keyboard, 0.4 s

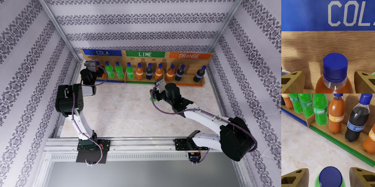R 83 686 424, -51 45 74, 82 -1 57, 47. L -334 694 638, 6 10 99, 100 1 -6, 59. Camera 848, -1 87 49, 100 1 0

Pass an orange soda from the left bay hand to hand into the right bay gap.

R> a6 r54 w4 i1 q7 z28 L> a2
